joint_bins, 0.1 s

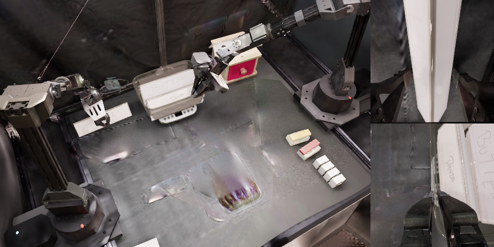R joints -31 10 24 54 24 -72, 197 -9 117, 3 71 -71, 100 -5 -1, 3. L joints 67 14 30 -13 41 73, 329 296 13, -1 -18 -98, 100 1 -1, 62. Camera -388 331 928, 50 -26 -82, -46 -89 0

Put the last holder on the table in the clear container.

128 128 128 128 128 128 0 128 124 126 130 133 126 80
